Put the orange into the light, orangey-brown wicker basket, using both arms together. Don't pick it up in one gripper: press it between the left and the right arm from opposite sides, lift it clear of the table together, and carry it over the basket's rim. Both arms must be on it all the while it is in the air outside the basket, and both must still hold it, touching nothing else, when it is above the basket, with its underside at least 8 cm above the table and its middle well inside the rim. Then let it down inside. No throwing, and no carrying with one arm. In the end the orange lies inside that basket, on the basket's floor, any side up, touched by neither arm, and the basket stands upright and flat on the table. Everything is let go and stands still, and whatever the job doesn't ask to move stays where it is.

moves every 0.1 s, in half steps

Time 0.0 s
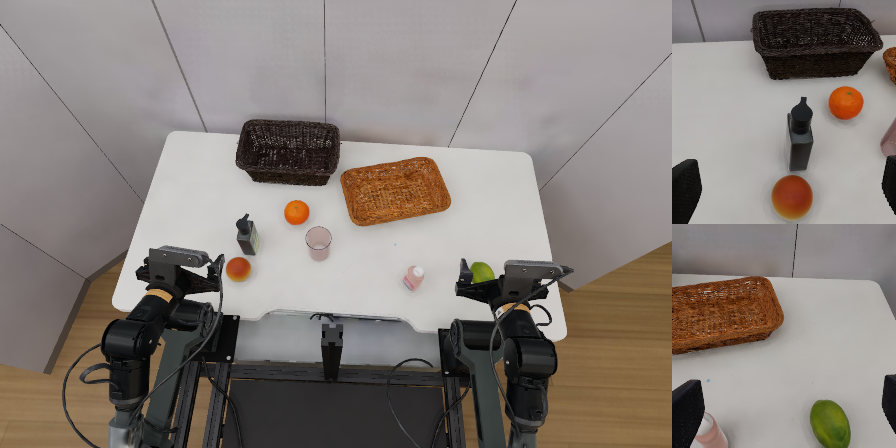C562 R582687322507548587600494496100 L432691328517552583598495483100

R491486511494492498494 L506496506492506506493
R479472521488482497494 L513490513487512511493
R466458538480472495487 L520486525479520517487
R457450551476464494490 L528482530475526518490
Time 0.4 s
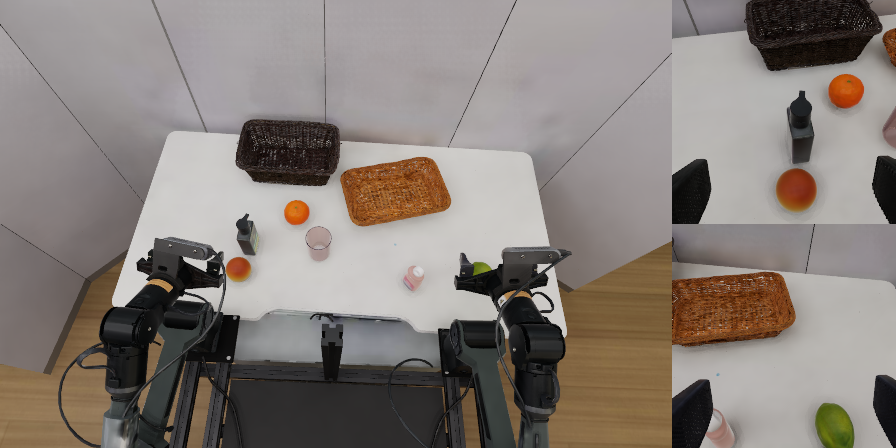C562 R579683325499555584600493505088 L433690330518560578597500477087

R466462540482472495495 L524484525481522511495
R463468544482472495490 L526486528481522511490
R459470551482470495491 L528488532479524511490
R461474549484474495495 L526490530483522509494
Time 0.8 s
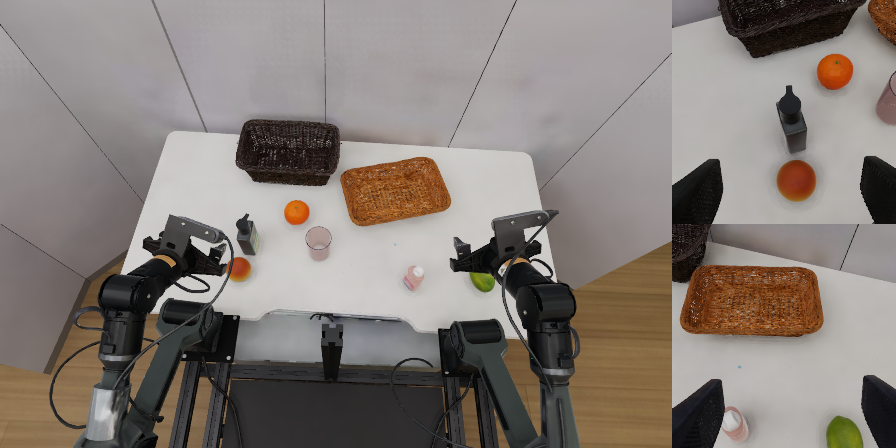C562 R573677333488563576597492522077 L436688335521570568594505466076

R457478553484472495490 L526494532480522507490
R454480559482470495490 L528496536480524507490
R456482557484472495495 L528496536480524507495
R450488559484470497490 L528500538482524507490
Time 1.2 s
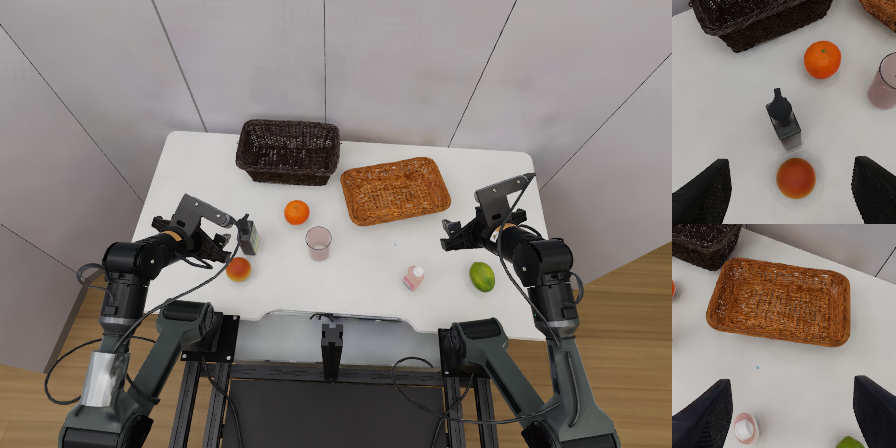C562 R566674342479571567592492537065 L439688340524578558589507454064

R448494561484472497490 L527506540480524505490
R446496560484470497495 L528508538480524505494
R442502560484470497490 L529508540480526503490
R440506560484470497490 L529512542480522503490
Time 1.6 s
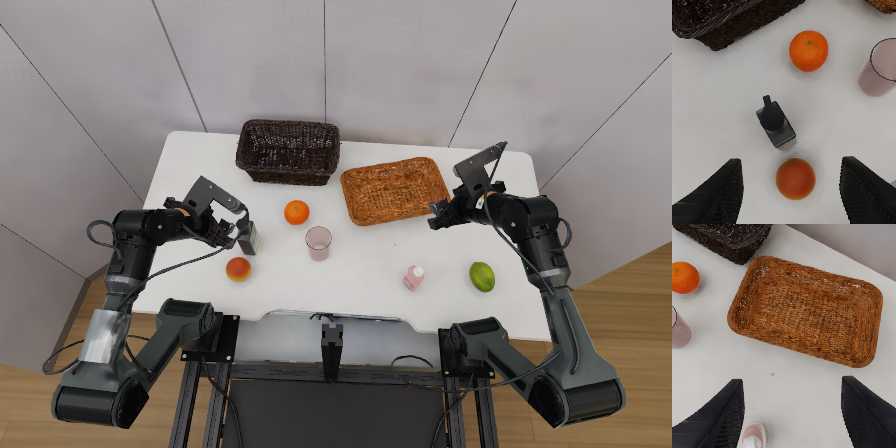C562 R557674352470577557585495552051 L442689347527584546582505443051

R436510562484470497495 L529514544480524503495
R434516560486472499491 L529520542482524501491
R434522558486472499491 L531522542482524499491
R433524554486472499495 L531524540482524499495
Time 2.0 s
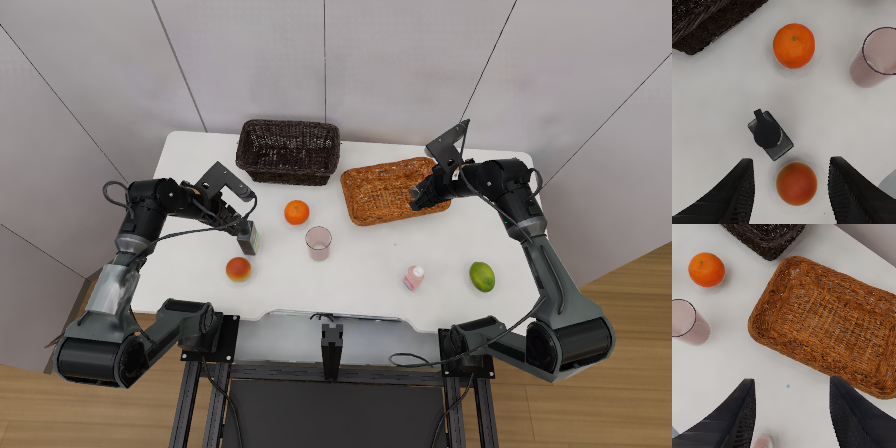C562 R547678363464582544577500564040 L446693354530589534574501433040

R433528552488472499491 L529524540484522499490
R431532548488472499491 L527528540484522499491
R431536546488472501495 L528530538484522497495
R448526533490480501500 L524520527488516497500
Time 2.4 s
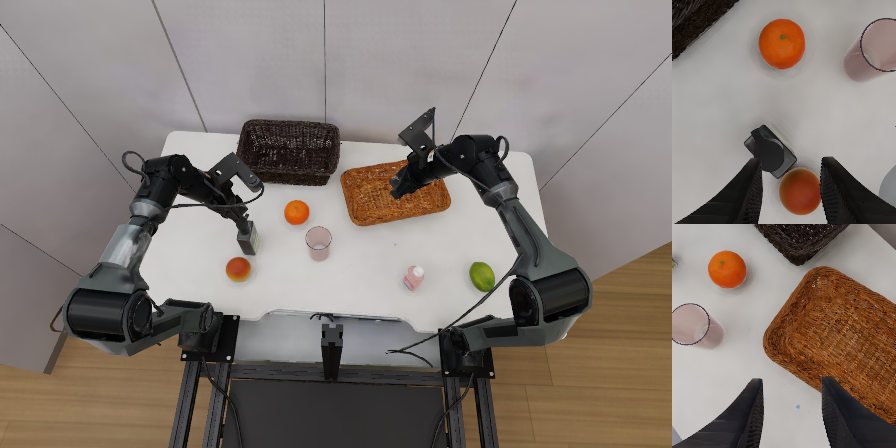C562 R537684371459585532567504574032 L449698361532592522566495425031

R448530529490480501500 L524522527488516497500
R444534530490480501500 L524528529488516497500
R436540532490476501500 L526534530486518497500
R434548530490476501500 L528538528484520495500
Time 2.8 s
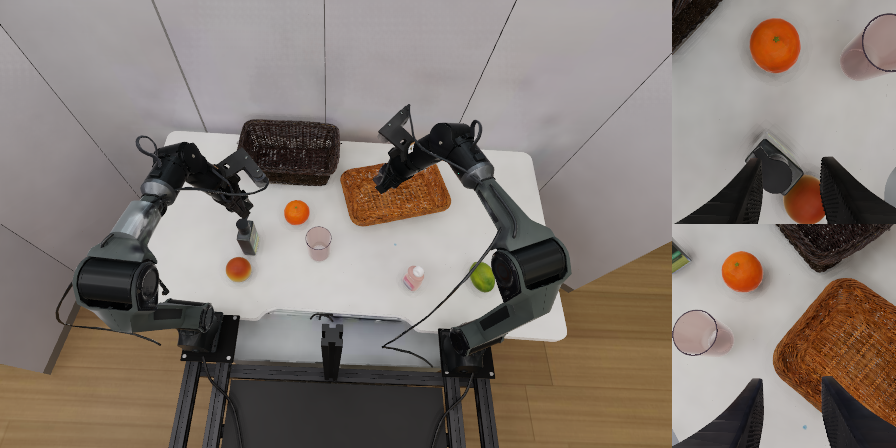C562 R528690377456587523559509580032 L451703366533593513560490421031

R434552526490476501500 L528538530486520495500
R431554524488476501500 L528540528486520493500
R451536517492482501500 L523526519490514495500
R453538513492484503500 L523528517490512495500
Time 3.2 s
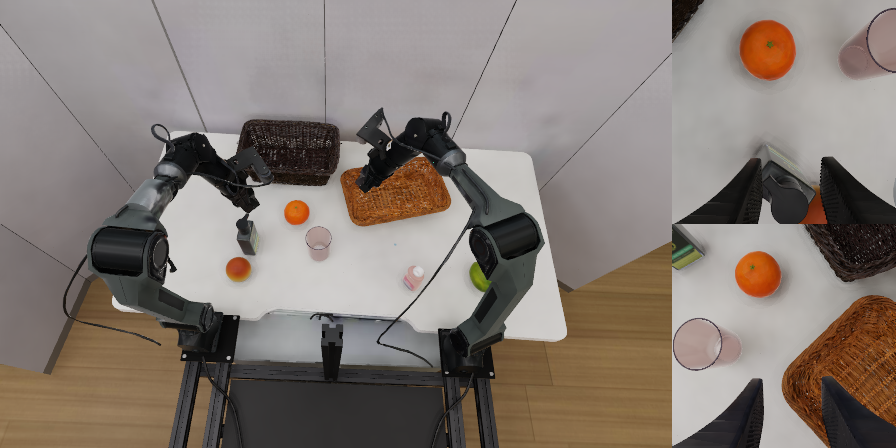C562 R519699381454588513550513586032 L453709371535594505553484417031

R449544511492482503500 L523532521490512495500
R439554512490478503500 L526542524488516493500
R452540507492484501500 L521530517490512493500
R454542503492484501500 L521532515490512493500
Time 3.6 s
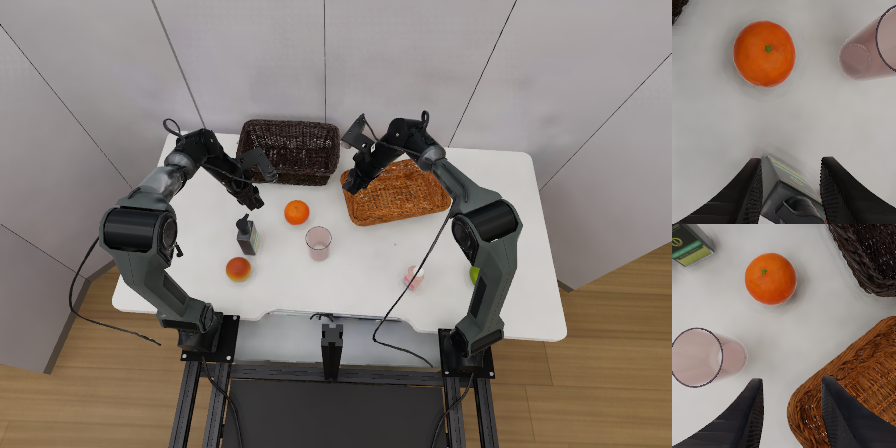C562 R512707383453588505542518589032 L455715374537593498547479414031

R450546503492482503500 L523536515490512493500
R442558504492480503500 L523544517488514493500
R440568500490478503500 L525550516487516491500
R440570496490478503500 L525550514487516491500
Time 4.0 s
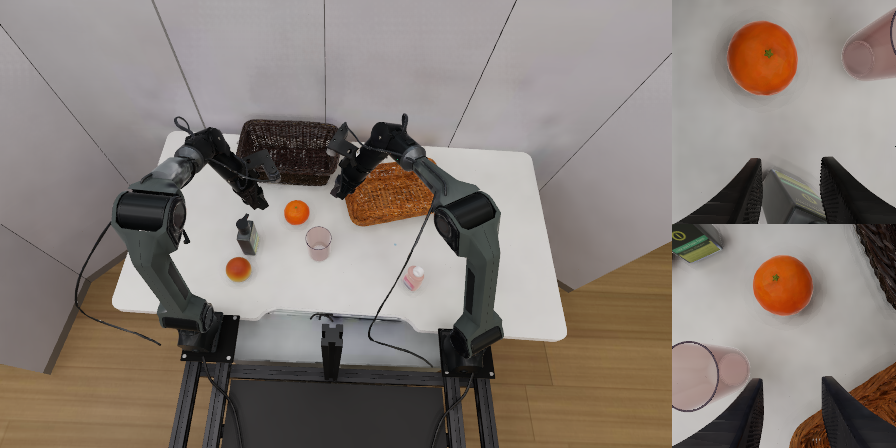C562 R503717384452588497534522591032 L457723377538592490541473413031

R443564494490480503500 L525548512487514491500
R457544493492484503500 L521534509492510493500
R463536492494486502500 L518528505492510493500
R469532492496488502500 L518524503494508492500
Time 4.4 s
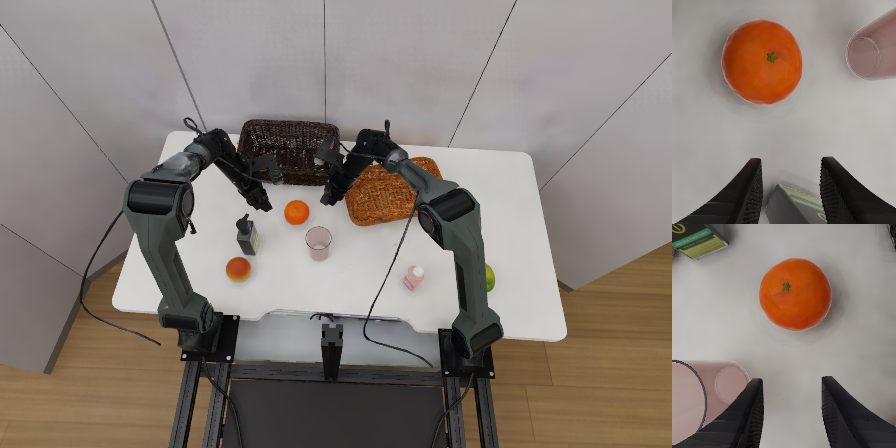C562 R497726384452587490527526593032 L458729379540590484535469412031

R471530492496490502500 L518524501494508494500
R475526492496490502500 L516522499494506494500
R480520493496492502500 L516516501494506494500
R482514495496492502500 L514514501496504494500
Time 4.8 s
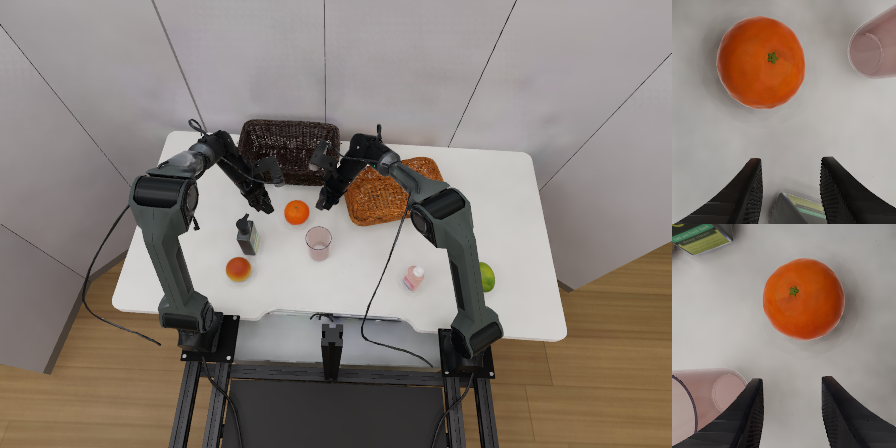C562 R494731383452587486523528593032 L459733380540590481532466411031

R484512493498494502500 L514510501496504494500
R484512493498494502500 L514510499496504494500
R486512493498494502500 L514510501496504494500
R486514493496492502500 L514510499496504494500
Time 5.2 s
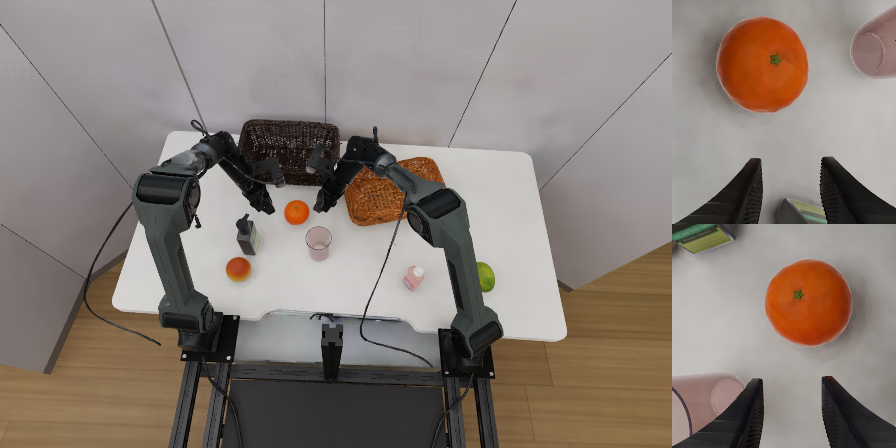C562 R492734382452586485522529593032 L460735380541589479530465411031

R488508495498494502500 L514506499496502496500
R490502497 L512502497
R494498494 L512500497
R494496496 L512500497
R496496496 L512500495
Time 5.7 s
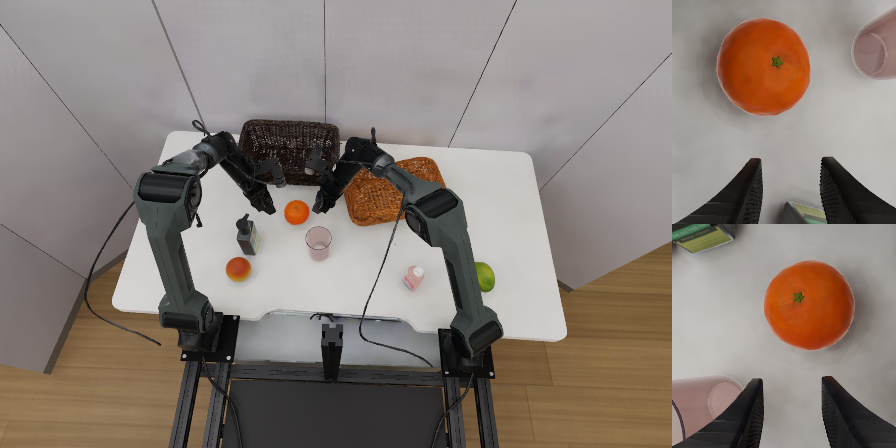C562 R491735382452586484521529594032 L460735380541589479529465411031

R496496496 L510500495
R496498494 L506498496
R498498496 L502498496
hold
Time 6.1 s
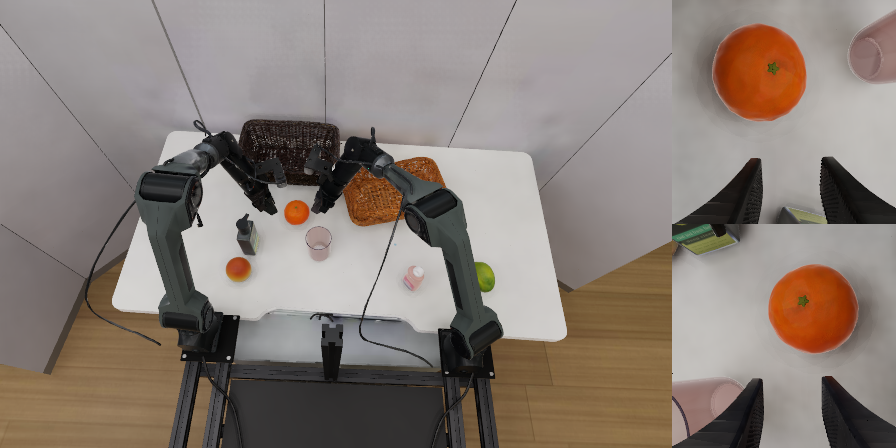C562 R491734382452586483519529594032 L461735380542588478529464411031

hold
hold
hold
R498530502 L502530502
R496556502 L506556504
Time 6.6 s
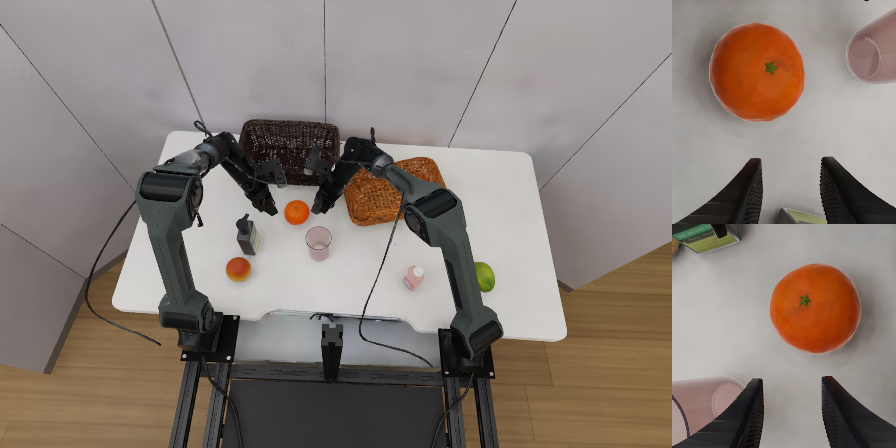C562 R490736382452586482518530594032 L461737380542588477529463412031

R498554504 L504554504
R498556506 L506556506
R497550508 L506550506
R497548508 L508550507
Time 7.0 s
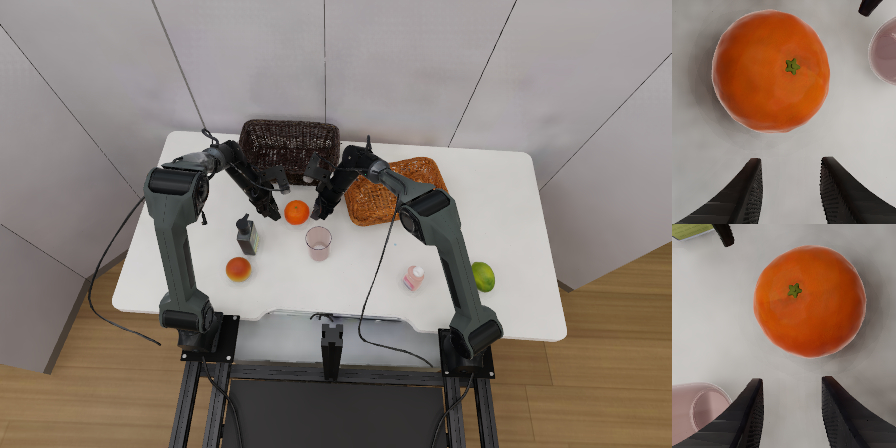C562 R490744382452586481518531594032 L463745380542587476529462412031

R499542508 L506544506
R499528508 L502530504
R494520506 L506522502
R492516506 L508518501
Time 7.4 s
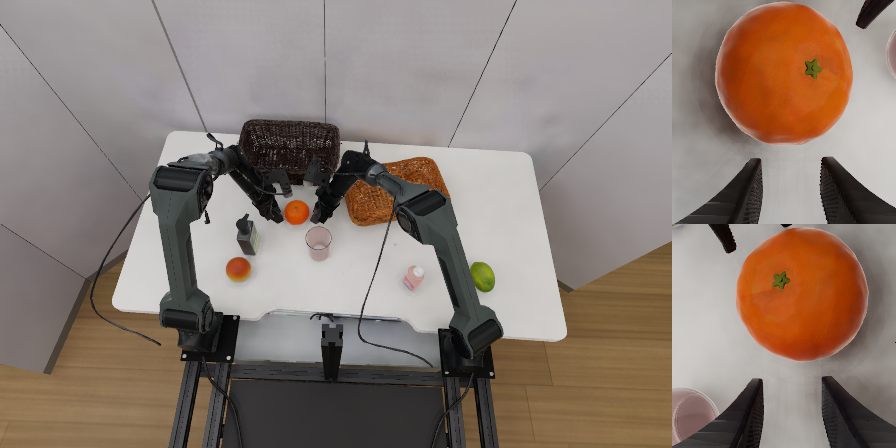C562 R489749382452586481518531593032 L464749381542587476529462412031

R488514507 L512518501
R488510507 L508516501
R486504505 L508510503
R484500505 L510506503
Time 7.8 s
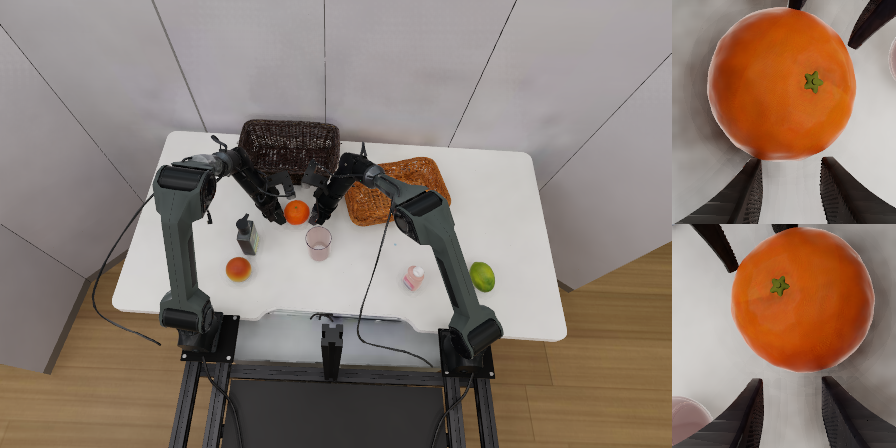C562 R488751381452586481517531594032 L466751380542587476528462412031

R482500505 L514502505
R486500507 L510502505
R490500505 L508502507
R492500503 L506502508
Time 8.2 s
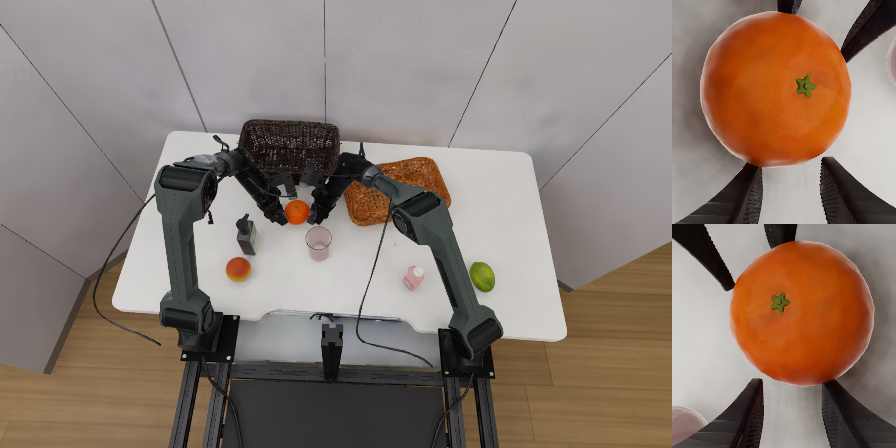C562 R487751382452586481518531593032 L467751380542587476528462412031

R492498503 L506502508
R492498503 L505502508
R494498500 L504502506
R494500500 L504502506
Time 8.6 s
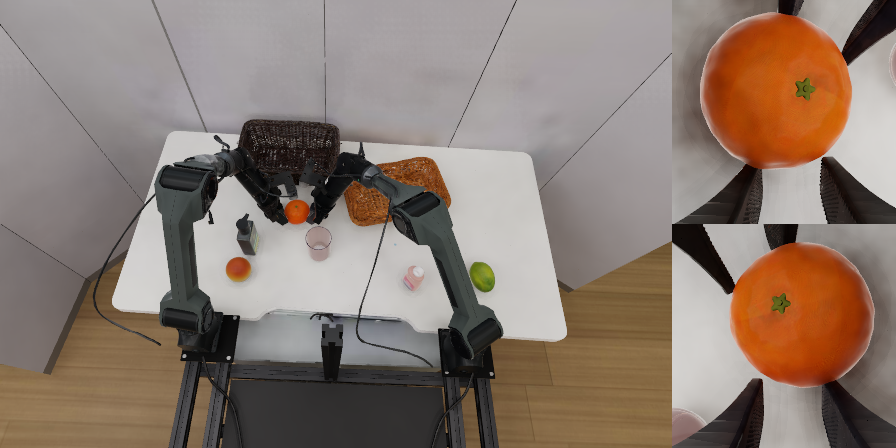C562 R486751382452586482519531593032 L467751381542588476529463412031

R496500500 L504502504
R496500500 L502500502
R496498500 L502500502
R496498500
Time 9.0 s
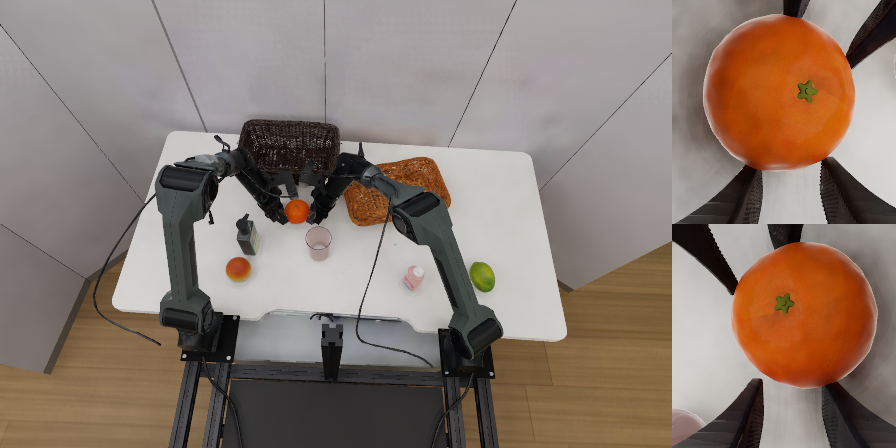C562 R486751382452586482519530593032 L467752381542588477529464412031

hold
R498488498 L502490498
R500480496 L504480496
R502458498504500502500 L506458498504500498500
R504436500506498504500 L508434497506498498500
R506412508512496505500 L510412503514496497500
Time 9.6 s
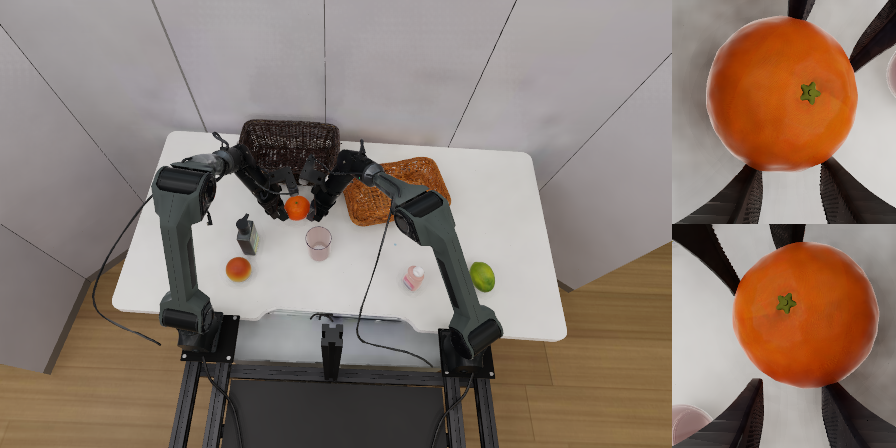C562 R487746384452586485519527594032 L467746383542589481531467411031

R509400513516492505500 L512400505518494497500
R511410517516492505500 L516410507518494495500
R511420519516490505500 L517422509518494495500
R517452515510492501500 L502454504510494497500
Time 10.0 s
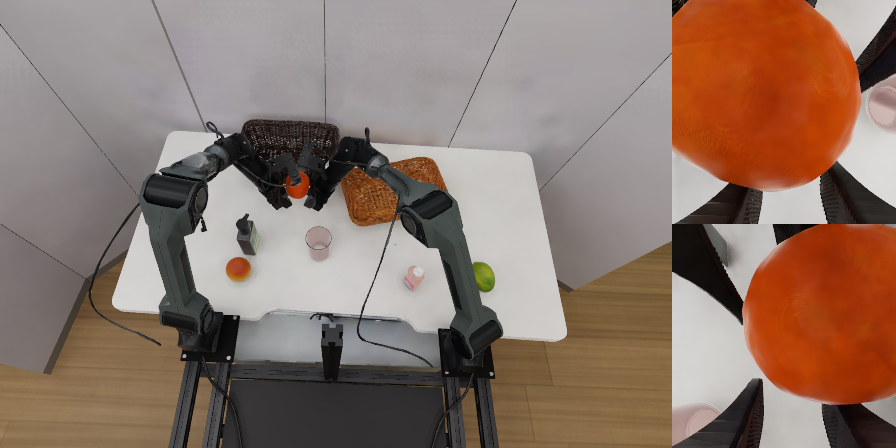C562 R485732386448585492515519597032 L471733385545589492532476408031

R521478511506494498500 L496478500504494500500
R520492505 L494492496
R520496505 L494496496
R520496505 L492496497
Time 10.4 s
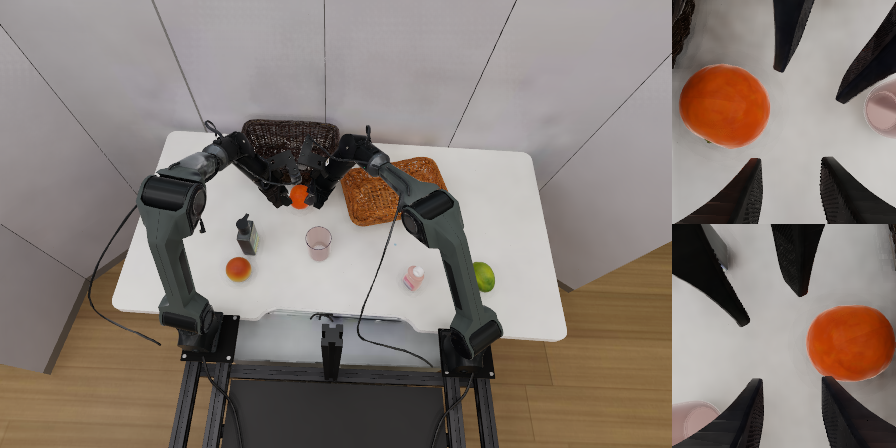C562 R486731387449585492514517598032 L471731385545589494533477409031

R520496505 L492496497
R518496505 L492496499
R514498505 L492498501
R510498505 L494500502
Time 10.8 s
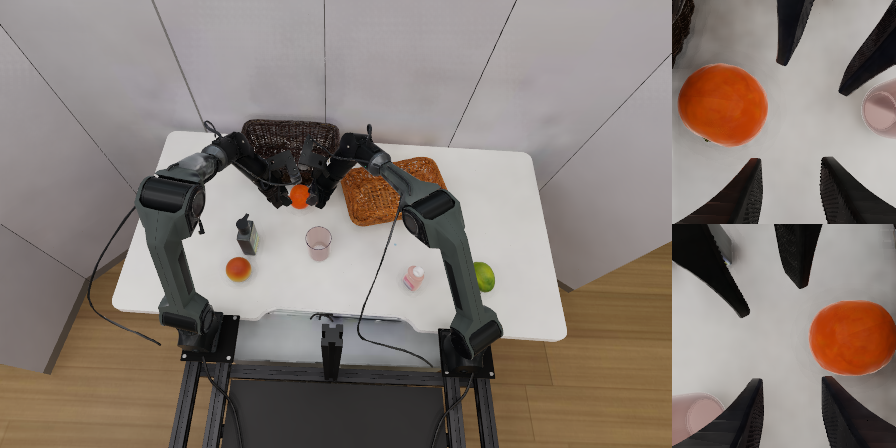C562 R487730387449586492512517598032 L471731385545589494534477409031

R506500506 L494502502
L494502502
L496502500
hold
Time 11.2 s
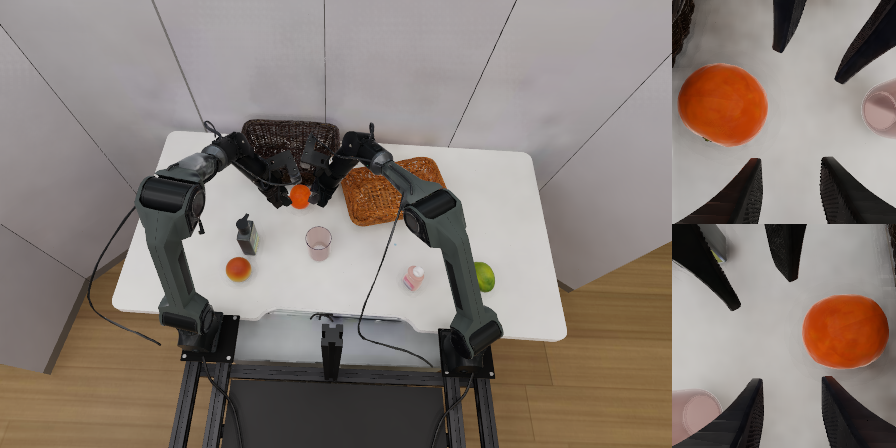C562 R488730387450586492513517598032 L471731385545589494534477409031

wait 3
R500504504504506504500 L495504508508506505500
R503508508508510507500 L489506515517512509500
R511514513517514511500 L477510523527518514500
R517516521521518515500 L470512530535522518500
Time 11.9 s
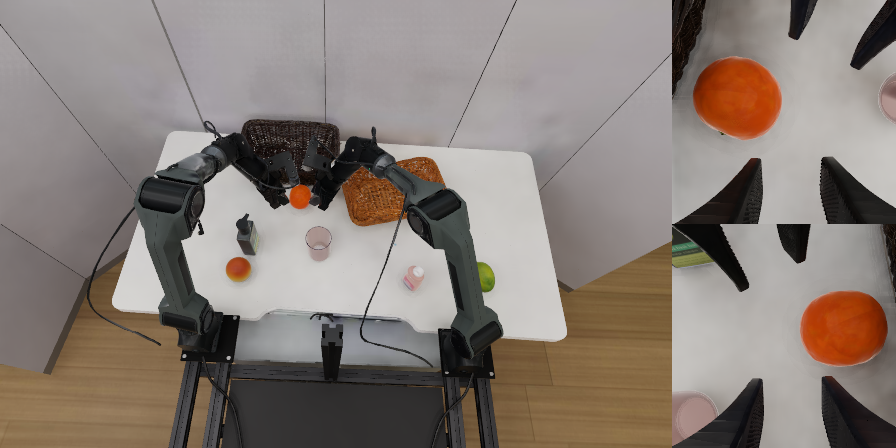C562 R489732387447585498516512598032 L468732387541591499531486406031

R514514523525520514500 L474512534539526518500
R510514527525522514500 L480512535541526517500
R503508520519516511500 L492506525529520512500
R497508516517516509505 L497506522527518512505
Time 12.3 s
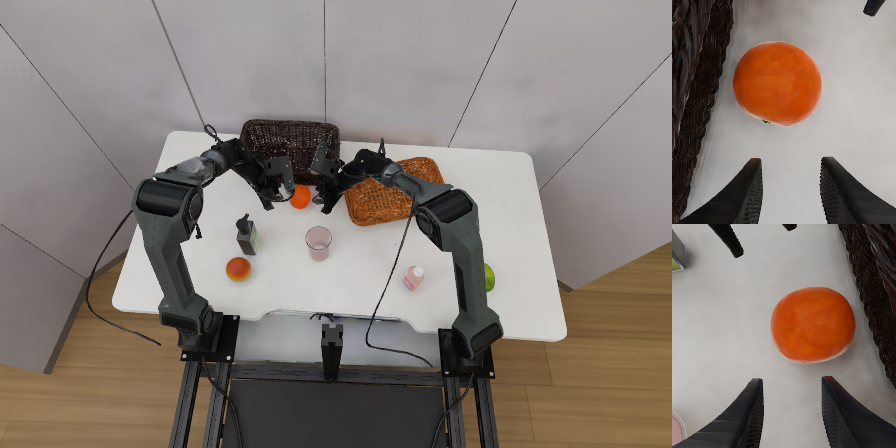C562 R491734390442581513524502597033 L465734392534593513520506402032

R495508514516514507505 L503504522525516510505
R495508512516514507500 L504506524527516510500
R492506506512510505500 L505502516520512507500
R492504505510510505500 L505502514518512507500
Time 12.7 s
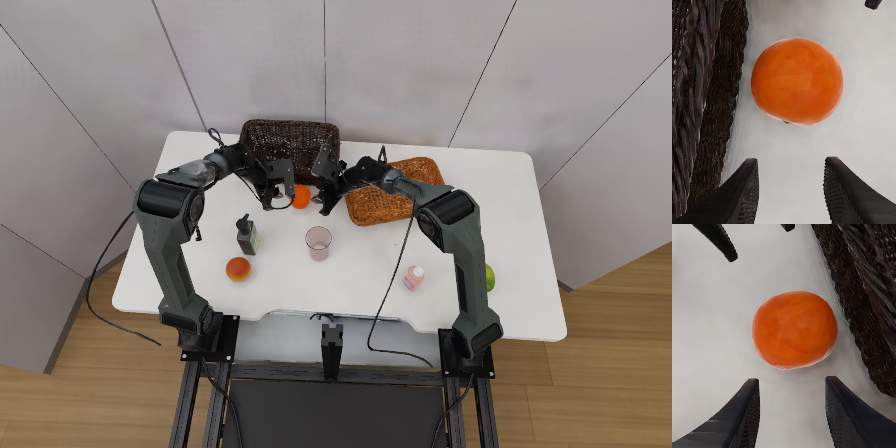C562 R491735392441578522530495595036 L464735395531593522513518403035

R492506505510510505500 L505502514518512507500
R492506506512510505500 L505502518522514507500
R492508506512510505500 L505502520522514507500
R494506504508508503500 L507500514516510505500
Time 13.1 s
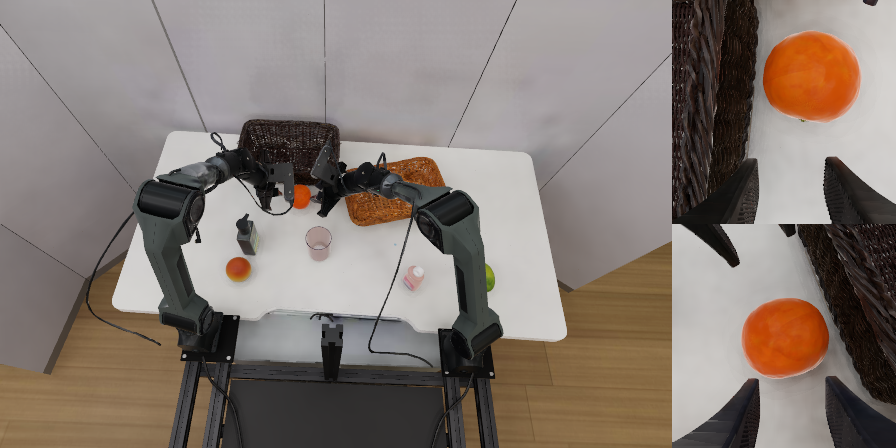C562 R490736394440574529534490594036 L464736398529591529506529404035

R496504500506506502500 L508498507508506501500
R498502498 L508498501
R500502496 L508498499
R500502496 L508498499
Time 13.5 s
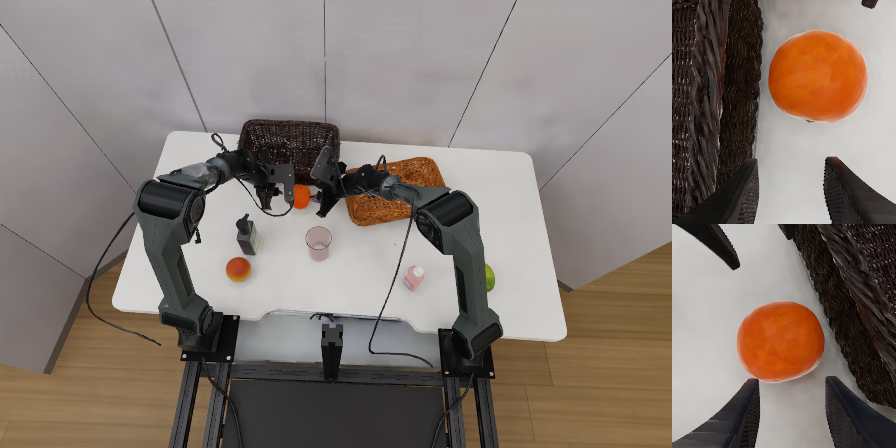C562 R489736394440574532535488593036 L464736398529591531505531405035

R500502496 L508498499
R500502496 L506498500
L504498500
hold
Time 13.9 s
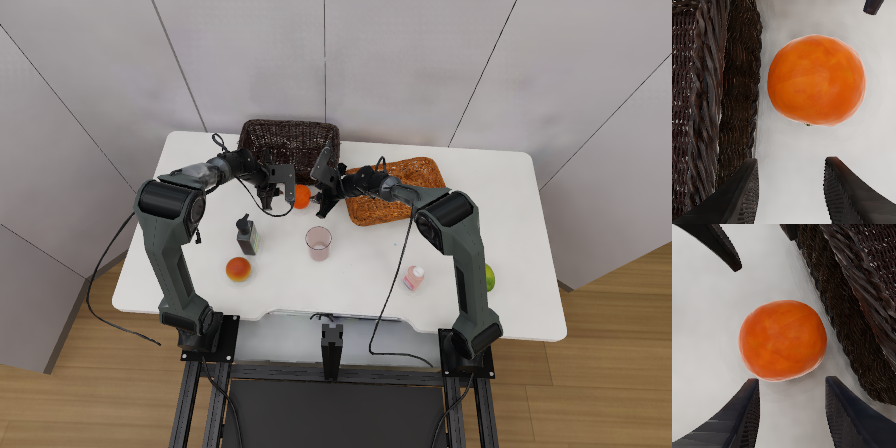C562 R489737394440574532536489593036 L465736398530590531504531405035

hold
hold
R498528500 L502526502
R496552502 L504550504502502500500
R496552502 L504552502
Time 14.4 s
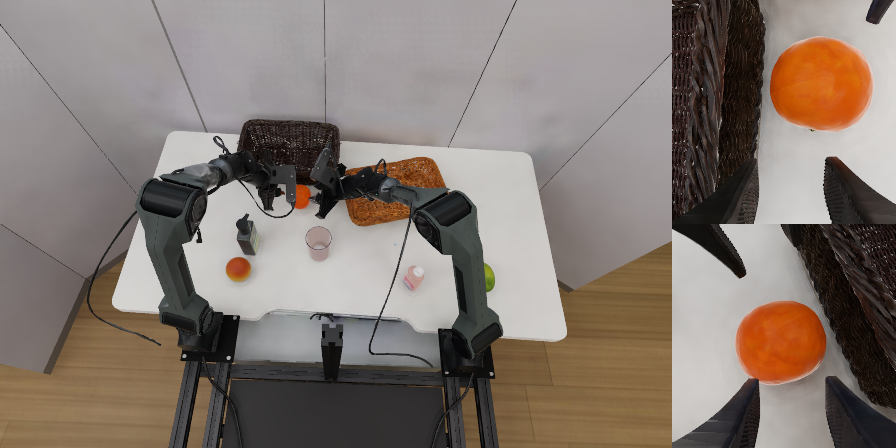C562 R489739394440573533536488592036 L465739399530590532504533406035

R498560498 L502558498
R498556498 L502554498498504502500
R498552500498498498500 L502552500498504502500
R498548500 L502548498496506502500
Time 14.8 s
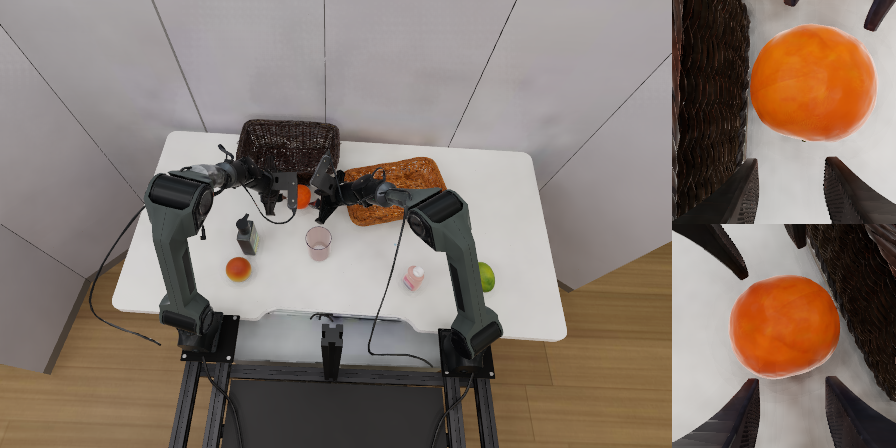C562 R489747394440573533536488592036 L466745399531590532502533406035

R500536498 L502536496
R496526502 L504530496
R492522505 L506526496
R490522505 L508526495
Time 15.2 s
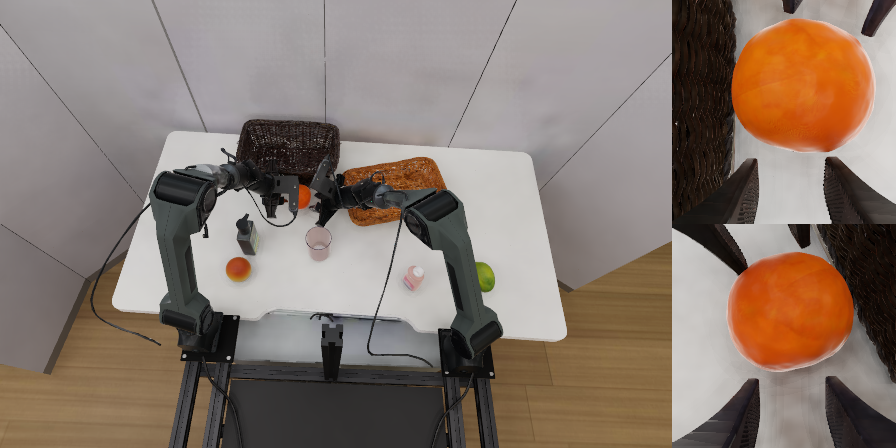C562 R489751394441574533536488592036 L467749399531590531500533406035

R490516505 L506522496
R486510503 L508518495
R482506505 L512514493
R480504505 L514512493
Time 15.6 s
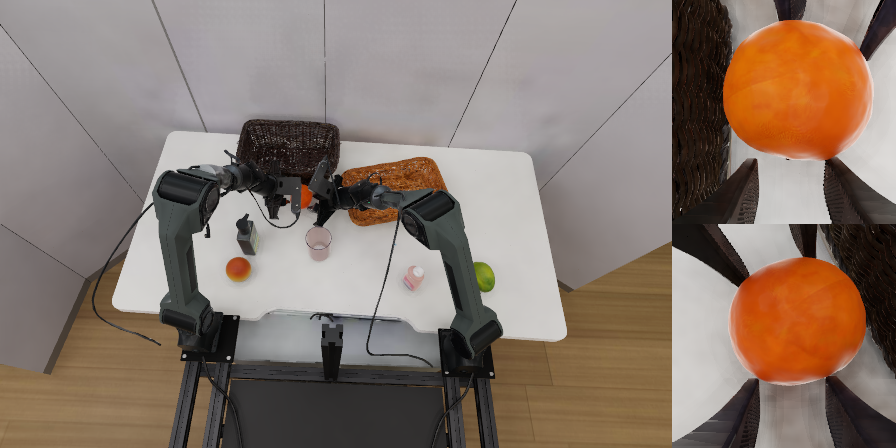C562 R487752395441574533536488592036 L469750399531590532500533406035

R484504505 L510512493
R488504501 L506512494
R488502499 L504512494
R490502499 L504512494
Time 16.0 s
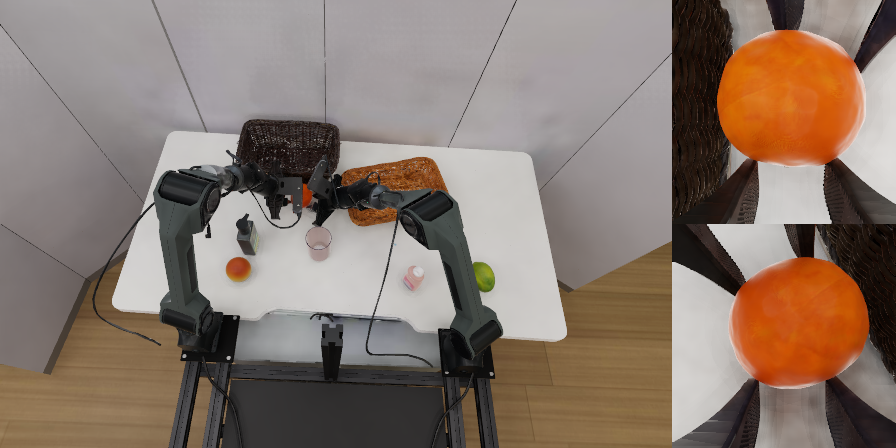C562 R487752395442574533537488592036 L469750399531590532501533406035

R490502497 L502512494
R490502499 L502510496
R490502497 L502506496
R494502496 L504504498
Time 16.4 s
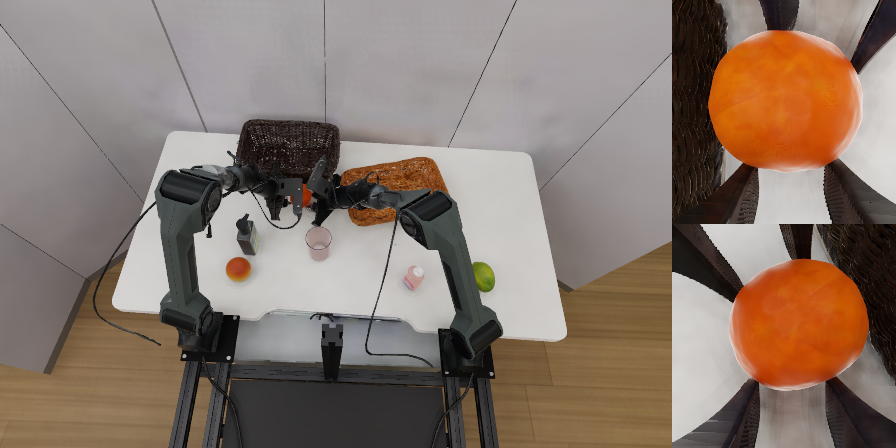C562 R486752396441574533537488592036 L469751399530590531501532405035

R496502496
R496500496
R496500496
R498500496
R498500496
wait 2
R498498498 L502498498
hold
R500496498 L506494496
R502490496 L508490495
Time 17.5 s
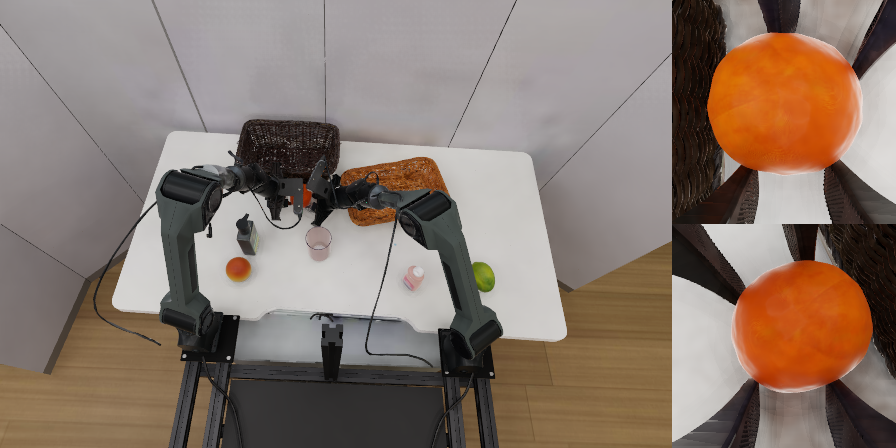C562 R486752395441574533536488592036 L469751399530590531501532405036

R508482494500498500500 L512482493500498498500
R511474491 L515474491
R519462489502496500500 L523462486502498494500
R523454486 L527454482501498492500
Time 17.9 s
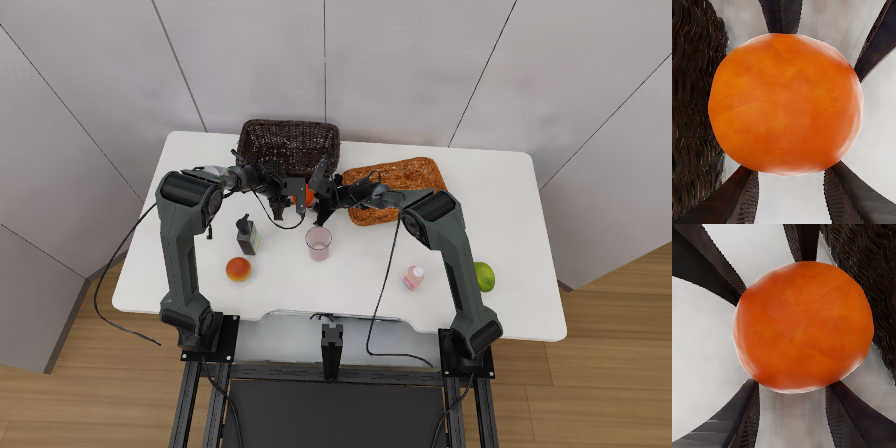C562 R488750394441574532536488593036 L471749398530590531502532405036

R525450482502494500500 L531448478501498492500
R525448480500494502500 L531448478501498492500
R525450478500494502500 L531450476499498492500
R527450478 L530450474499500492500
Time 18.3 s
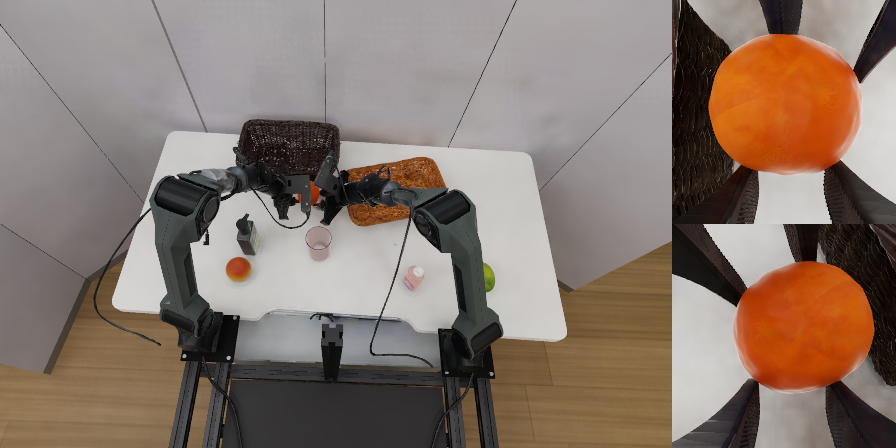C562 R492743392441574531533487593036 L476742395533589532505532406036

R523456479500496500500 L527456476500500494500
R519462481 L525462478
R509474487 L515474485
R503482492 L509482489
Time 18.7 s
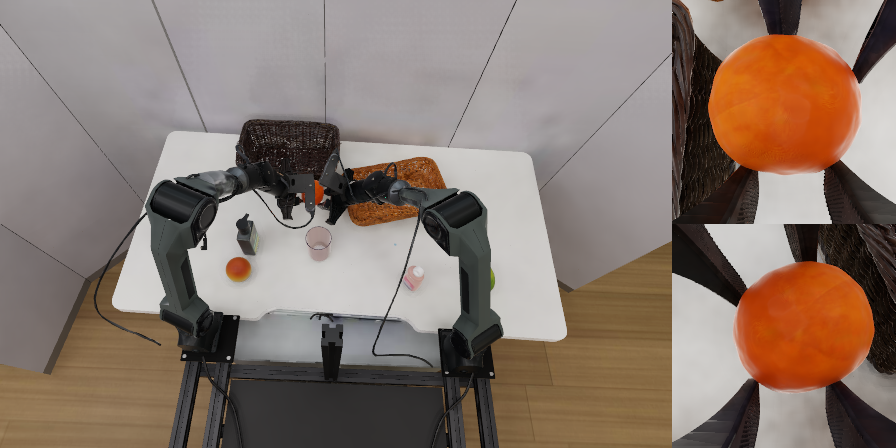C562 R495739390441575530532487594036 L479738393534588532505532405036

R500488496 L506488494
R500488496 L506488496
R500488496 L506488496
R500488496 L506488496
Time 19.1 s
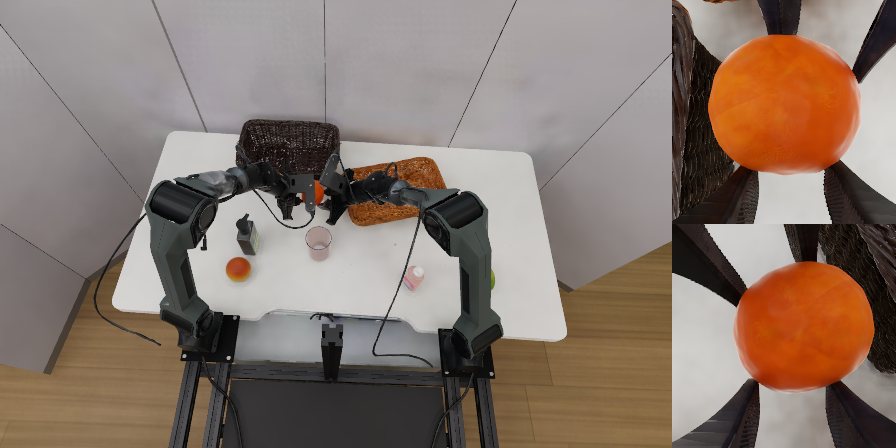C562 R495738389441575530532488594036 L479737392534588532505532405036

R498490498 L504490496
R498494498 L504494498
L504498498
hold
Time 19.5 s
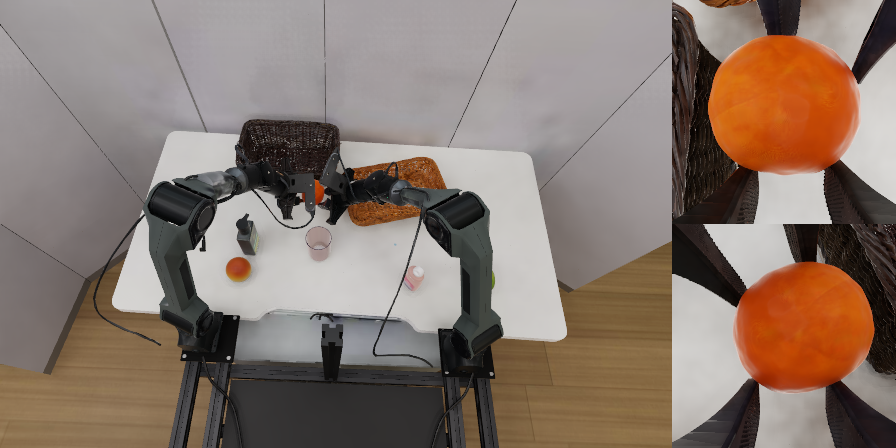C562 R495737389440574530532487594036 L479737392535588532505532406036

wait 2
R506488494500498500500 L510490493500498498500
R513480489 L515480487500498496500
R527464478500496500500 L529466476500498494500
R536454470 L538456468500498494500
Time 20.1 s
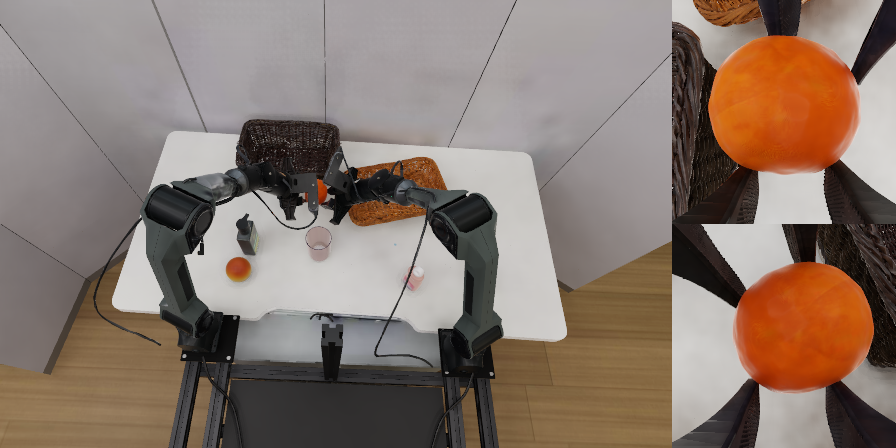C562 R498733387440574530531487594036 L482733390537587533507532406036

R549446459498494500500 L551448459497498492500
R559442454498494500500 L559444454497498492500
R568446464496494498500 L568446464497498492500
R573452479 L573450479500498494500
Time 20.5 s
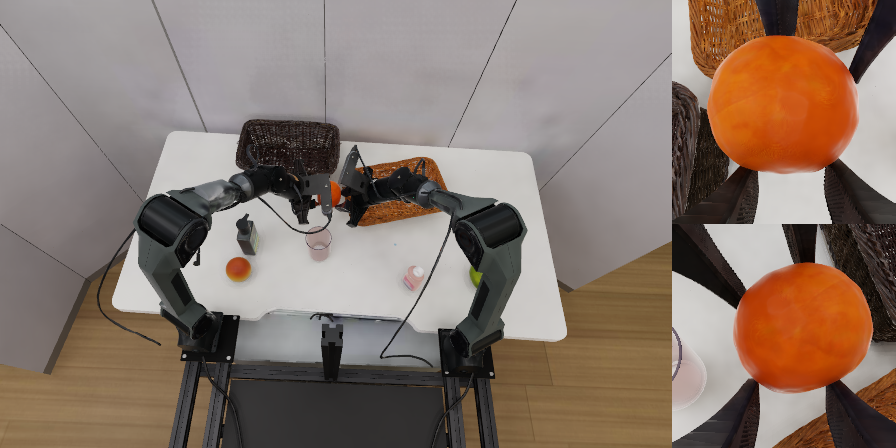C562 R508724380439575526527489596036 L492724382540586531509530405036

R558466492 L558464494
R559474510498500498500 L563472510500498496500
R568480524498500498500 L570478526
R562486528 L564484530
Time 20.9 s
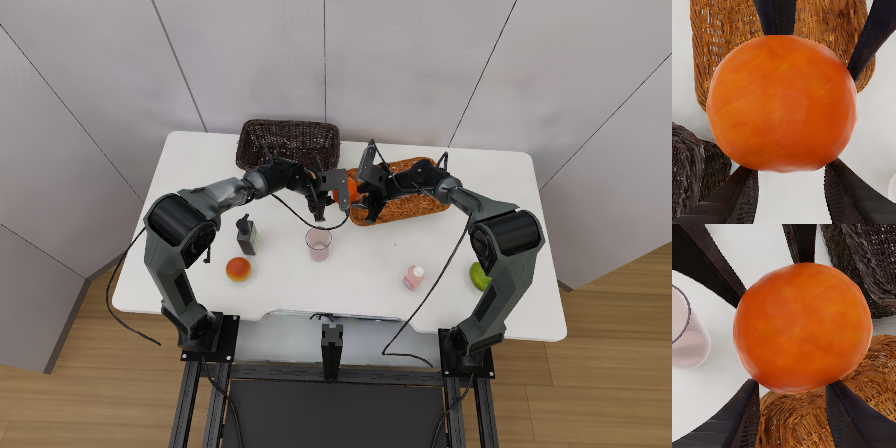C562 R519719380439576523526491596036 L502720382541586530510528405036

R564490534498500498500 L568488536502498496500
R569492540498498496500 L573490541502496496500
R560496536 L565494538
R565502538 L567500540500496496500
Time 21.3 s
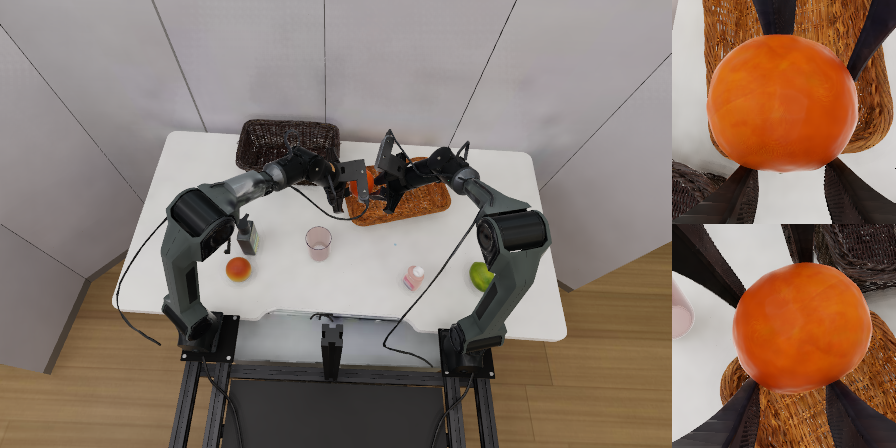C562 R529717385440577522525492597036 L513718387541586530512527404036

R569508540498498498500 L571506542
R558508536 L563506540
R561516538498498496500 L565514542500496496500
R565524540496496496500 L569520544
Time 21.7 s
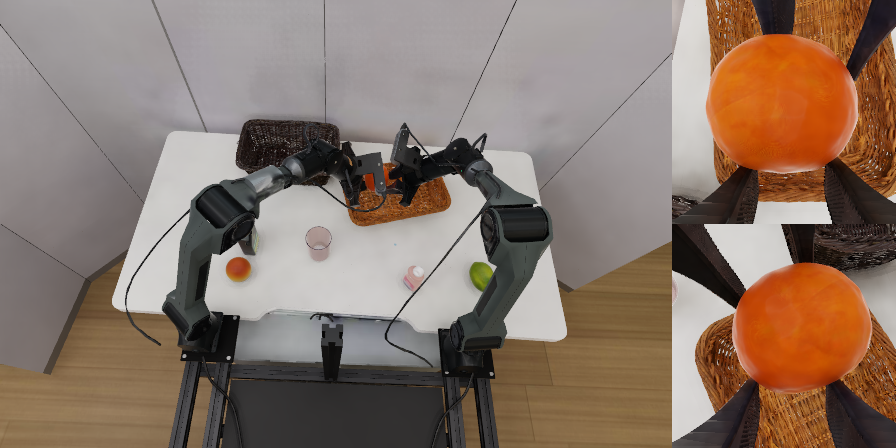C562 R539718390441578520523493597036 L523719392542586528513525404036

R556524534 L561520538
R548544531496496498500 L552540535500496496500
R542562529494496498500 L546558533500494496500
R532558526 L536554532500494496500
